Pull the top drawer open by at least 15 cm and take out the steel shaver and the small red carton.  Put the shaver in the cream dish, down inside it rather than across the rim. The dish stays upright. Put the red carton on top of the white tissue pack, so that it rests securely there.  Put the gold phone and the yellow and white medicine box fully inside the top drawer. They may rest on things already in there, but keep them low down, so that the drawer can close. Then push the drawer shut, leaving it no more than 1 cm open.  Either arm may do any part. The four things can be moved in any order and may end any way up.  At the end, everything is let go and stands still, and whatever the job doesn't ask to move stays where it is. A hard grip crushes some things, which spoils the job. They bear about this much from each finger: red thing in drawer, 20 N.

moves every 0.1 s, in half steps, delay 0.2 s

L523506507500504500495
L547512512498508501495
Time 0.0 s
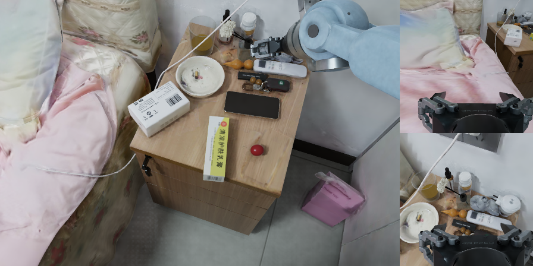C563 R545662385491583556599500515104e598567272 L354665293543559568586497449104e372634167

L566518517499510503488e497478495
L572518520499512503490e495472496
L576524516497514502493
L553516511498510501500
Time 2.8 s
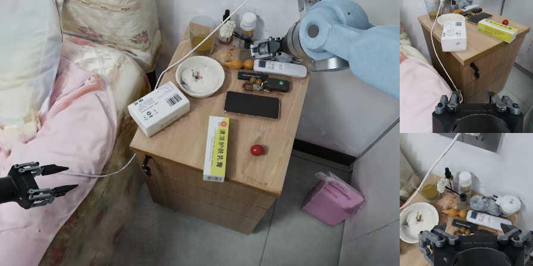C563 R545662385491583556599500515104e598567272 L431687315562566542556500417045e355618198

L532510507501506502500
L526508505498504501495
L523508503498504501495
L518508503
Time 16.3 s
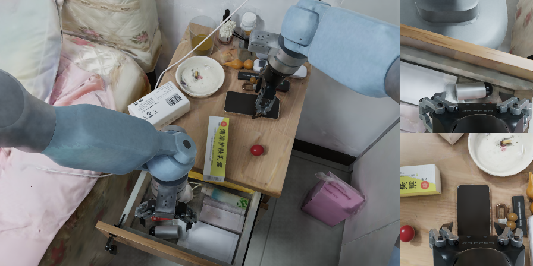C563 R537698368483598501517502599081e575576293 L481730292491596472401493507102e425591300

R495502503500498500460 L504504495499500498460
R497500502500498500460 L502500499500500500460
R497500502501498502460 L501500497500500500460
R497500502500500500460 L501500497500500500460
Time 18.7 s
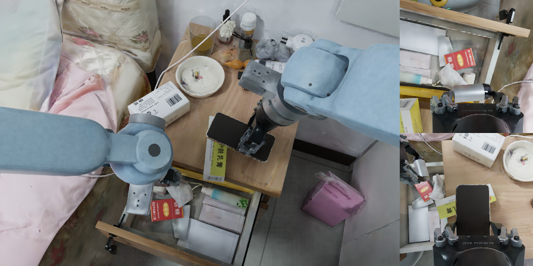C563 R525673331479596517543494590069e580542259 L476697318497597523401494512076e402575286

R485490451503508501490e471468459 L499468531513502499490
R483496455500508500490e458468467 L503468533506500499490
R483504447501510497490 L505458548504500500490
R478506434500510500490 L506444566508498498490
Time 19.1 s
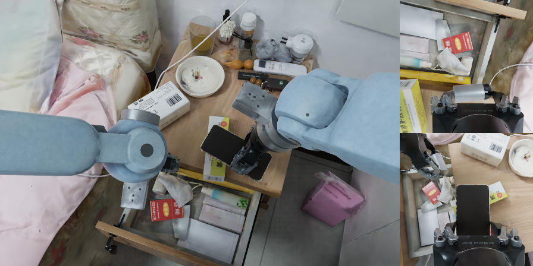C563 R521671321480596520550492586069e576536252 L476690324498595532401494513076e401572283

R482504453500506500490 L504460546506498499490
R482514457497506499490e473488493 L507464547506498499490
R475524454496508498490e465492507 L509460555e504498502
R474532443493508495490 L512450567506498499490e506498503
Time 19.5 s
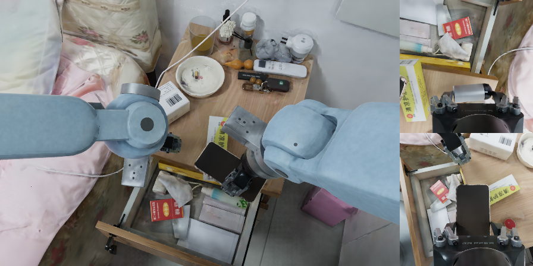C563 R517673310482596521557493582069e570533248 L477682334499594535401494512076e401570282

R480524458494504497490 L509464548505498497490
R482530464496504498490 L511474547504498500490
R478540462495508499490e492518546 L518472559506498499490
R475552450491508496490e496528560 L522466573508498498490
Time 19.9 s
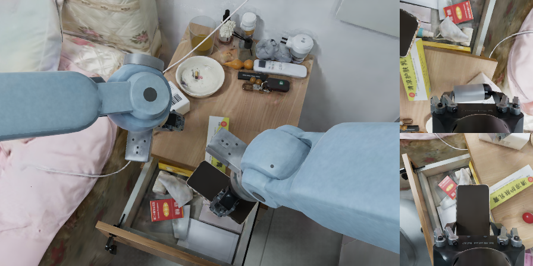C563 R513678302485597518561495579069e565532252 L479675344499593537401494511076e403569283

R482534464494506497490 L513478550
R487542478496502498490 L520490551
R488556488497502499490e511548575 L528498560
R490570483495504499490e523568591 L532498571503498498490
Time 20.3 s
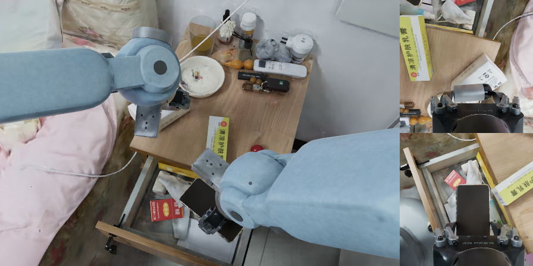C563 R509687295488598515564496576069e563537262 L482671355499592540401494511076e408570286

R488546488 L521496552
R495544499 L525506546
R498554513e519562561 L532516555501498497490e533540532
R504566511e526578568 L537522564e539550535
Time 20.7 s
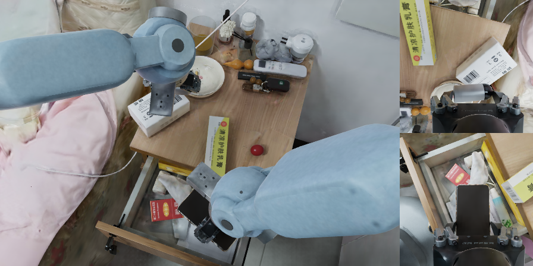C563 R508698293488598513565498576069e564547275 L488671366499591541401495510076e415573291

R499544505 L523516544
R499528505 L524514541
R502522511e522536522 L526516545
R504522507e528538521 L527518542
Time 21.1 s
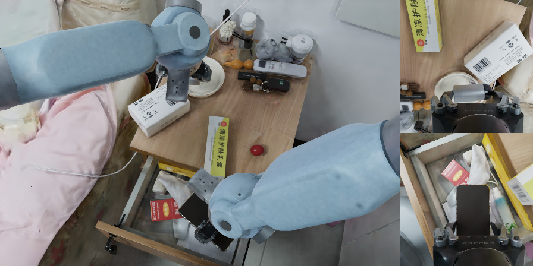C563 R508707294488599512565498576069e567557284 L494675376500591542401495509076e422580296

R498516504 L519514537502498499490e520540518
R498512504 L515510530e514538515
R499506505 L512508516
R500502504e521516504 L510504513
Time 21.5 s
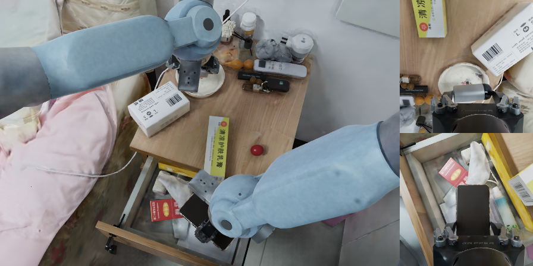C563 R509711295489599512566498575069e570562287 L498679383500591542400496509076e428585299

R500500504e525518504 L507502517
L509504516
L508504514e501524506
R500498504 L507504512e500526507
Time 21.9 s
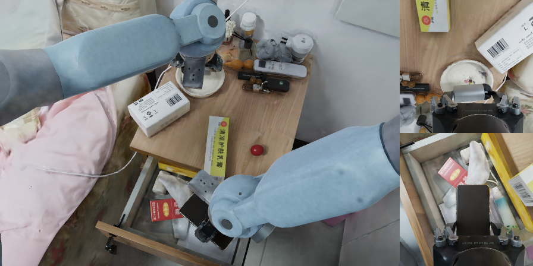C563 R509712295489599512566498575069e572565287 L500680385500591542400496509076e430588300

L508504509
Re516510500 L504502511
Re517512502 L505500509501498497490
L503500505
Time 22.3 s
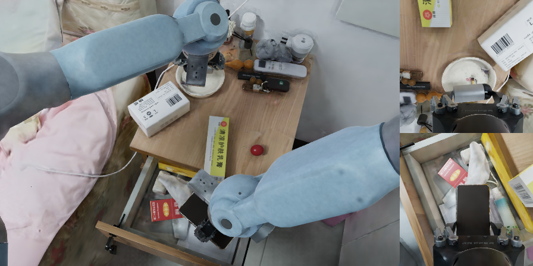C563 R509711295489599513566498575069e573565287 L501681387500591542400496509076e431592301

hold
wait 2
R503510501 L501506502
R505520504 L501514502
R508536507 L500532500
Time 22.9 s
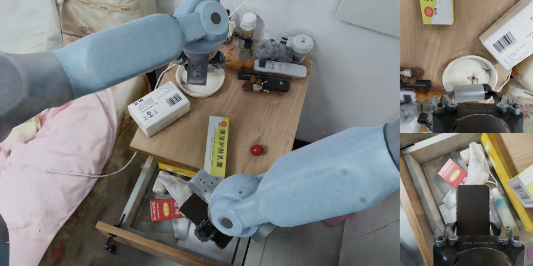C563 R508712295489599513565498576069e574567288 L502681388501591542400497508076e431593301

R511548510 L500542500
R511554507500500500490 L502546499
R510550508e504548523 L503540501e501536506
R510542506e507542517 L500534500e499536505
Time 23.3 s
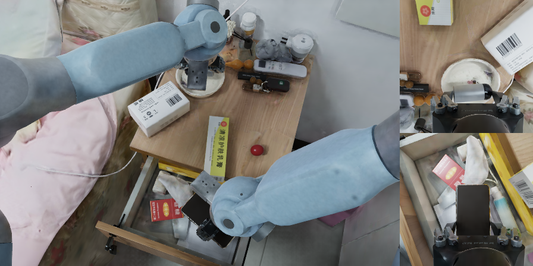C563 R510720298488598514565497576069e574573292 L502688388501591542400497508076e431596302

R508534507 L501530497
R507524505 L498518501
R505518504 L501512502
R501510502500500500515 L501506502501502502514
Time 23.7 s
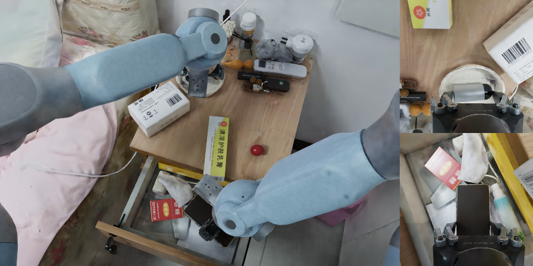C563 R511727299488598513565498576069e574579294 L502693388501591542400497508076e432601303

R500504500502500499515 L502504499501502502513
R501502497500500500513 L501502497500500500511
R501502495e507506500
R501502495
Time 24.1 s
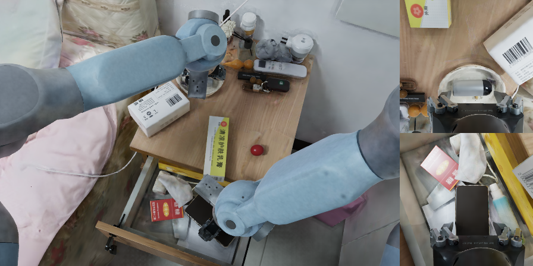C563 R511728299488598514565497576082e574580295 L502694389501590543400497508088e432601303

hold
hold
R500480496 L500484496
R498460492 L498468492
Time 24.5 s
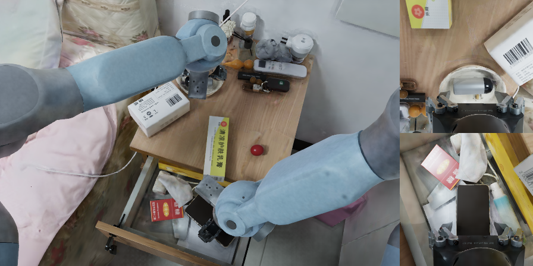C563 R512728299488598514565497576083e575579294 L502694388501590543400497508088e431601303

R494422490 L492440475496500500500e473478493
R494398485 L486426457493498500500e462470490
R492400491 L488440451486496496500
R494414494 L487464450482494497500
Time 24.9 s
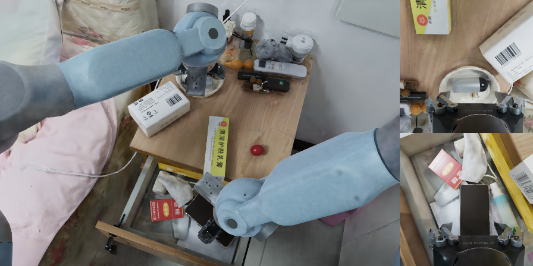C563 R511715296489599513566498575083e577572289 L499685383500592539400497507088e428598302

R495422496 L479476452479494496500
R495446499 L485482470487496498500
R497468502503490498500e485460474 L482482464487494498500
R499478503504480495500e472458479 L480484442479492496500
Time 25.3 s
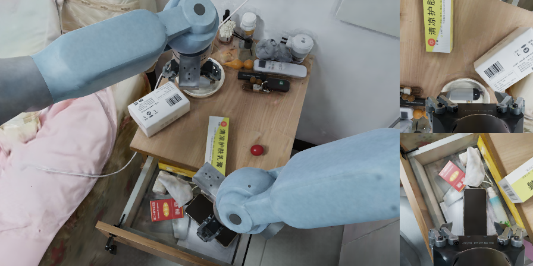C563 R510700295489598513565497576083e580560280 L496680374501596527400500503088e423594300

R503480505503478494500 L472480444479492496500e479466487
R505484504503476494500 L470486445479490496500e477462484
R501486506505472493500e465464483 L464494442479488496500
R500488504503476494500e454458481 L466498453483488498500
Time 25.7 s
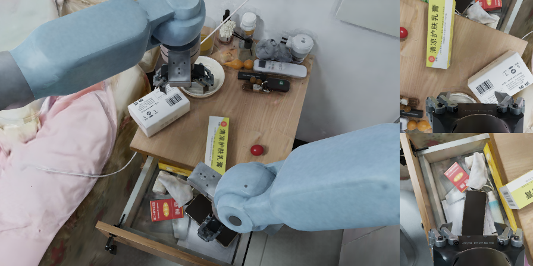C563 R510697295490599514553494585083e576553276 L492678361503599511400503497088e418590298

R505488509504472491500 L469502455486480496500
R504486511506466490500 L472504449487470494500e466468478
R502484511506464490500e464468477 L464510447487466494500e459462473
R501482509504464491500e454462473 L460510447488468495500
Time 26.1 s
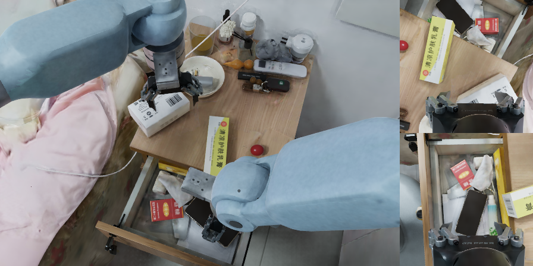C563 R511695296493599514532489594083e570548273 L486679351507600499402507480088e411587295

R505484513506464490500 L461516444487468494500
R504486514506464490500 L462518443487466494500
R504486511506464490500 L464520442486466492500e450488466
R503486512506462490500e469476479 L466520441486468492500e451486464
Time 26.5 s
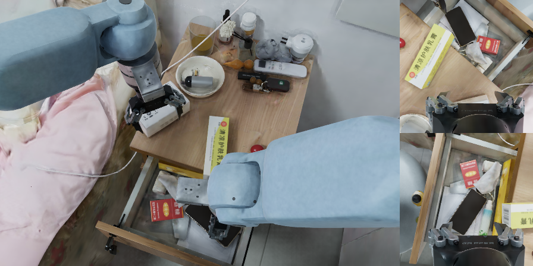C563 R511692297495599516504485599083e564543270 L478682340512599493411507455088e401584289

R500486512504462491500e469476479 L463522445488468495500
R505488516506464490500 L472524444487466494500
R505488516506464490500 L482528446486466492500
R504488514504464491500 L487532450484466493500
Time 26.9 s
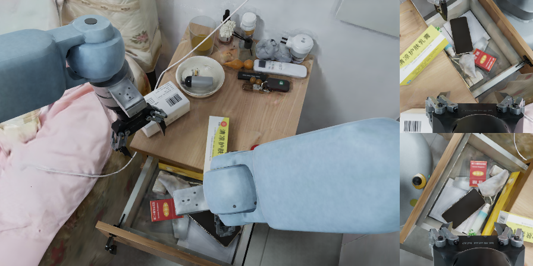C563 R511689300498598518475482595083e560540267 L471686329520597487425507434088e391585283

R503488517504464491500e506498494 L493534453494466497500
R504488519506464490500e513502499 L497534460503466501500
R497488515505464493500 L504532456505468501493
R499490514504464491500 L508532458506466503493
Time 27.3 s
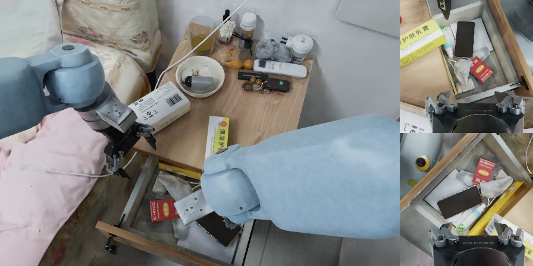C563 R512687303500598521449482584083e559538265 L469693321526596490445506416088e383588277

R503488521506464490500e517504502 L514534460506466503491
R503488526506464490500e530510508 L520538458506466503494
R498486532505464493500 L524540463506466503492
R498484540504464491500 L527540463506468503494e525482520
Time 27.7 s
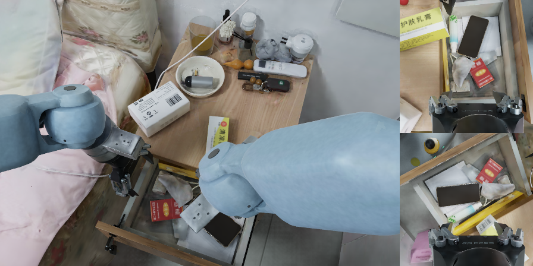C563 R513685306501597525427484566083e560538265 L470699316525597502470510405079e380589275

R504482551506464490493e520510507 L528542465506466503492e565426536
R504482558506464490493e531516514 L517542469510468508495
R499486554505466493492 L512540472510468508493
R498488552505468493500 L515536470507472505495e563484540
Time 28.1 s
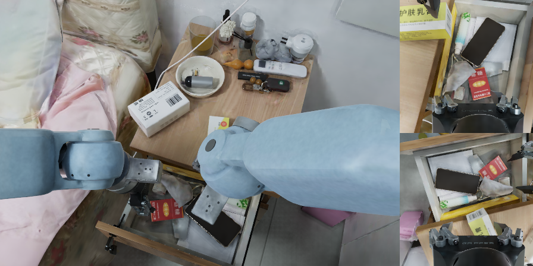C563 R513682315500596527410488542077e563539265 L476708310521597514496515401070e387585280

R503492537504480495500e521516513 L511524480505484504500e549488529
R502494531502484496500e531520517 L507516484502492503500
R499496526501484497500 L506510494503492501500
R497494527502486496500 L507510492500494500500e540476514
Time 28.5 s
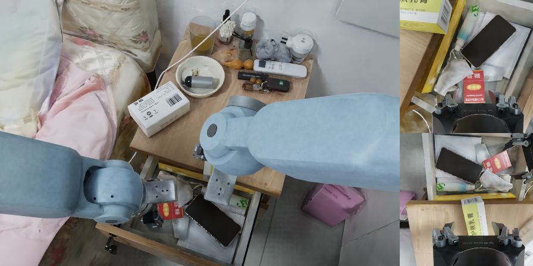C563 R513681322499595530404491526074e565541267 L478712306516597520510519402066e397581286

R500494523502488496500 L507508492500494500500e552462514
R501496518502490496500e523516512 L499502503504496502500
R502498511e530520512 L500502500
R498500508501496502495 Le540466502
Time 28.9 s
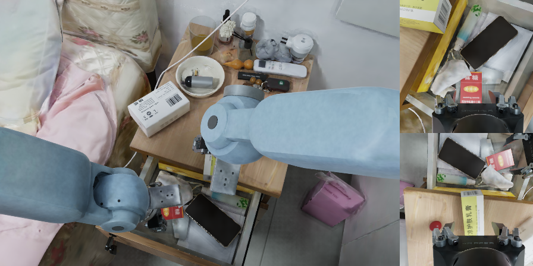C563 R513680327499595531401495515074e568543269 L479714305515596522515520403066e405577288

R498498513500494500495 Le551454500
R499496514500492500500 L496498505
R503496517502492499500 L495498503
R502498511 Le531474498
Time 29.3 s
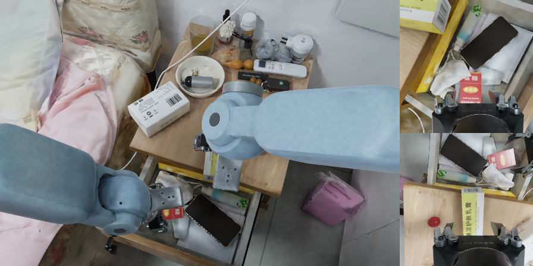C563 R512679329498595531401494510069e571545270 L479715304515596522515520403066e411572289

R501500506e514512508 Le537472499
Re514512508 L498498504
hold
R500498504
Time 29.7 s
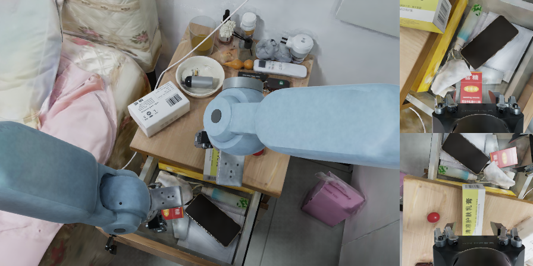C563 R513679330498595532400495508069e571546271 L479714305514596522515520403066e413570288

R502498503
hold
hold
hold
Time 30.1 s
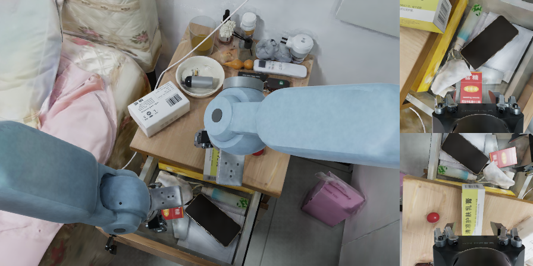C563 R513679330497595532401495508069e572547271 L479714305515596522515520403066e414570288

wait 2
R499514505 L502518503
R500530512501500497500 L504534507
R500550516 L504556511500502500500
R500562521 L506568515
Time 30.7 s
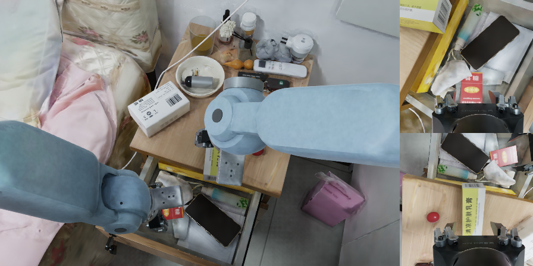C563 R513682332498595532400495509069e572549274 L480717305515596522515520403066e416572290

R502544515e502536536 L503550510
R502532511e509532527 L504536507
R497528511 L505532509
R497526506 L503530505
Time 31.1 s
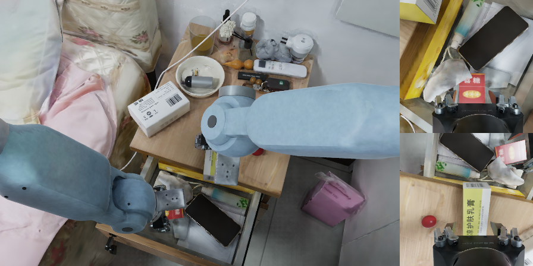C563 R513690334499595532400496508069e570553279 L481726307515596522514520403066e419579295

R499518505 L502522503e493528508
R500510504500500500495e508514509 L502510503501500502495e491520505
R501504502500500500495e508510507 L501504502500500500495
R500500500500502500490 L503500501500500500490
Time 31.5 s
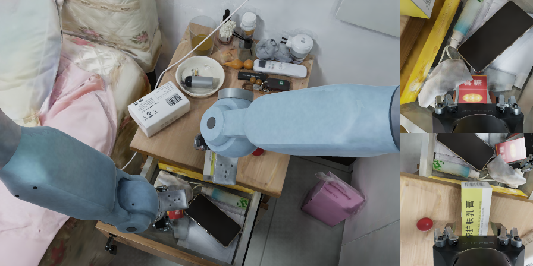C563 R513694336499595532400496508068e570557282 L481731308514596522514520403065e420584297

R498500501500500500490 L500500500500500500490
R497500499500500500490 L502502499500500500490
R497500499500500500490 L502502499500500500490
R499502498500500500490 L500500500500500500490
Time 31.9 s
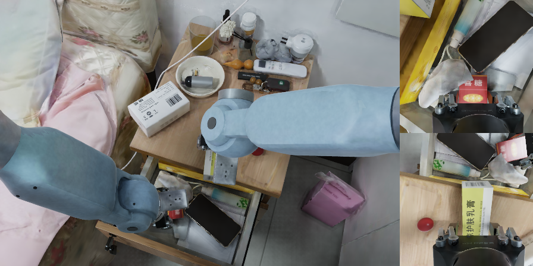C563 R513694336499595532400496509056e571558283 L482731309514596522514520403054e419584297

R500502500500500500490 L500500500500500500495
R500502500500500500490 L500500500500500500495
R499502498500500500490 L502500499500500500495
R500502500500500500490 L500500500500500500505
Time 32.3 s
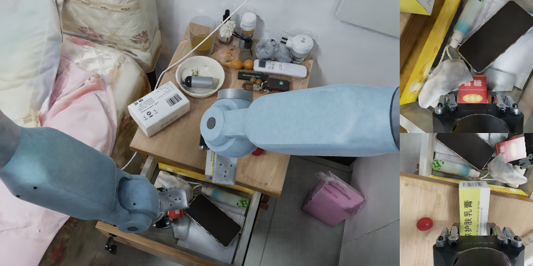C563 R513694336499595532400496509047e571558283 L482731309514596522514520403053e419584297

R500502500500500500490
R499502498500500500495
R499502498500500500495
R501482497498500501495 L494498497
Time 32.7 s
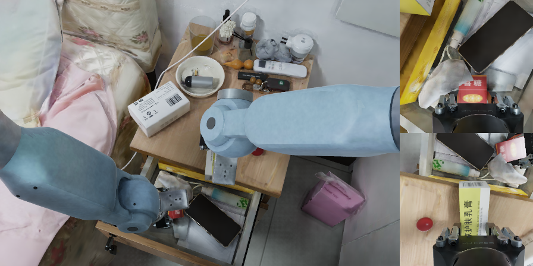C563 R513694336499595533400496509044e571558283 L482731309514596522514520403053e419584297

R500464496498500501505 L488494495
R500446493502492499500 L475480494
R498440485502482499500 L470466492
R501460486500476500500 L477444497
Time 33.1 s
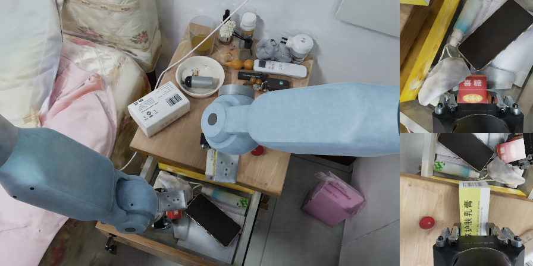C563 R513689335498595532400496507045e573556280 L479730308514596522514520403053e417582295

R500480493501474502500 L490430499
R502494492500474500500 L500422507
R504496491500476500500 L497422511499498498500
R502496492500474500500 L495422515496496498500e500420449
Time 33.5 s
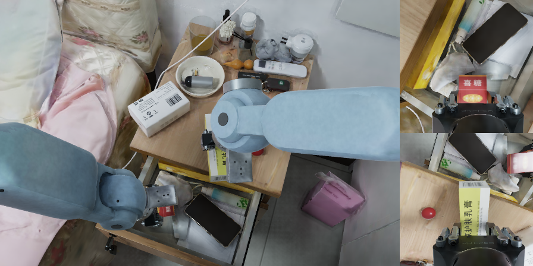C563 R513684332493595531401496488045e577553275 L476718307514597522514520403053e412572289

R504496491500474500500 L492424518497496499500e508418447
R503496489501476502500 L487426526497494499500
R503498489501476502500 L486428527495490499500
R504498486500474500500 L485426534494488497500e504440444
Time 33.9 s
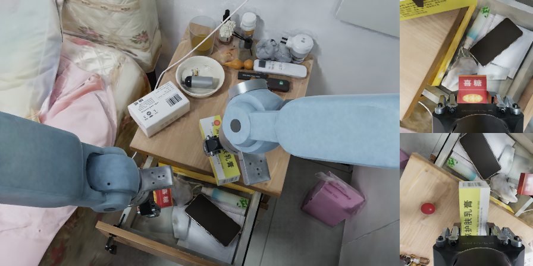C563 R513684330487595529405496469045e581553273 L475704309515597518517515403053e411558279

R501498486500474500500 L489426537495488496500e519438445
R496498486500474500500 L483428542496488498500
R496500486500474500500 L484430540495490499500
R495502484500474500500 L490436550494488497500e523464468
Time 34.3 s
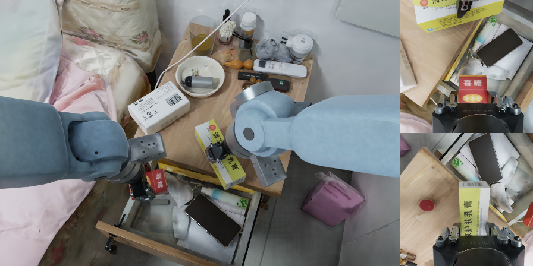C563 R512685328481595526413496451045e585555272 L473690314516598513525509404053e412549270

R492504482500474500500e497494495 L494440561494488497500e539468480
R489504481500476500500e491490496 L490446566496490500500
R480504470502478499500 L494458573498492501500
R467506459500478500500 L500470576
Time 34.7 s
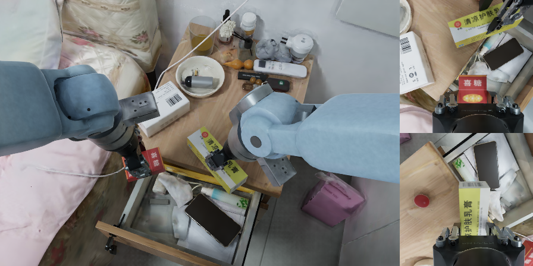C563 R510686324477595522424496435045e586555272 L471679323517598508532502405053e416544266

R457508451500476500500 L503476577e539504523
R451512452500480500500e459484513 L507486575500498500500e541510527
R445512449498484501500e449482516 L507494575
R447512450500486500500 L507498572500496500500
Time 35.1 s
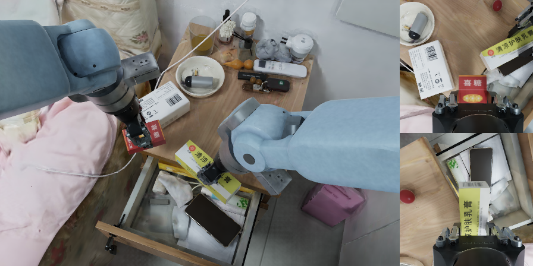C563 R503688315474595518434496425045e582554273 L472674338517598508534502406053e421545270

R462506467500490500500 L504498551
R463516464500488500500 L504498551
R455522463500486500500 L504500555498498501500
R447528452500484500500 L507498568
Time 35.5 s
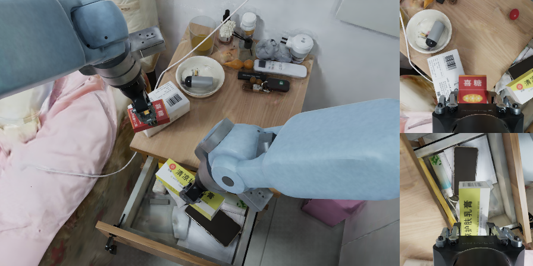C563 R494690308472595515440496420045e573553277 L473674349517598507535501406053e426549276

R461518469500488500500 L503498549
R477532481e491536533 L501498534
R483542494e498550540 L502500524
R483544491 L503500521
